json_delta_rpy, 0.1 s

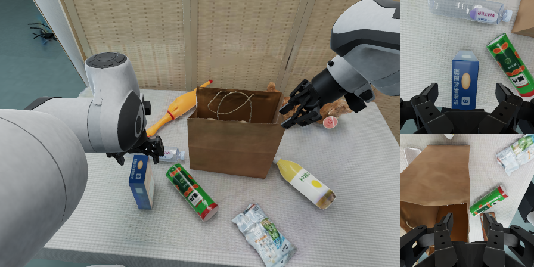R 475 -168 322, -1 50 -86, -100 2 3, 45. L 354 227 216, 0 0 -100, 14 -99 0, 85. Camera 7 40 789, 63 3 -78, 9 -100 3

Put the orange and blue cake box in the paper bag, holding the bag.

{"right": {"position": {"x": -0.8, "y": 2.8, "z": -4.7}}, "left": {"position": {"x": -1.6, "y": 0.3, "z": -3.2}, "rotation": {"roll": 0.0, "pitch": 0.0, "yaw": -0.3}}}
